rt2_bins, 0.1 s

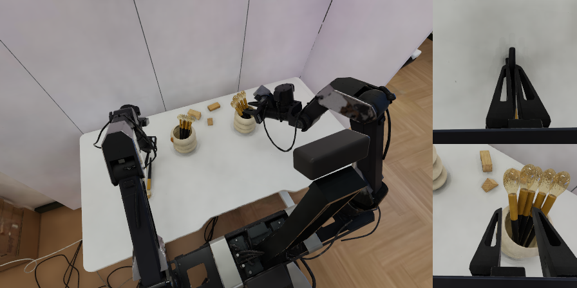R 463 -150 171, 79 43 -43, 53 -84 14, 35. L 489 284 56, 13 -9 -99, -36 -93 4, 8. Camera -44 193 802, 51 -21 -83, -37 -93 0

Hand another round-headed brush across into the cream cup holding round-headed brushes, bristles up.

0 120 135 129 124 119 139 162 123 120 131 119 133 132 255
